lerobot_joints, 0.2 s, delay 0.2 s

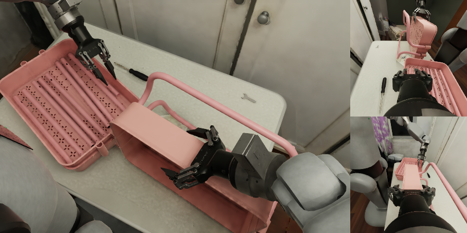R joints -109 -24 35 120 56 15 -36, 280 -143 265, -1 79 -61, 100 1 0, 101. L joints -3 -28 72 -82 -47 -4 63, 389 170 154, -19 -73 -65, -98 11 16, 33. Camera 103 -266 833, 38 26 -89, 57 -82 0
{"right_j1.pos": -108.9, "right_j2.pos": -24.0, "right_j3.pos": 34.6, "right_j4.pos": 119.8, "right_j5.pos": 55.8, "right_j6.pos": 15.1, "right_j7.pos": -35.6, "right_grip.pos": 99, "left_j1.pos": -2.6, "left_j2.pos": -28.1, "left_j3.pos": 72.0, "left_j4.pos": -82.4, "left_j5.pos": -46.8, "left_j6.pos": -4.0, "left_j7.pos": 63.4, "left_grip.pos": 32}

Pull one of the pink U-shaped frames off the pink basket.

{"right_j1.pos": -109.7, "right_j2.pos": -24.2, "right_j3.pos": 35.0, "right_j4.pos": 119.5, "right_j5.pos": 55.7, "right_j6.pos": 15.2, "right_j7.pos": -35.5, "right_grip.pos": 100, "left_j1.pos": -0.9, "left_j2.pos": -41.8, "left_j3.pos": 65.4, "left_j4.pos": -72.0, "left_j5.pos": -47.3, "left_j6.pos": 2.0, "left_j7.pos": 62.8, "left_grip.pos": 33}
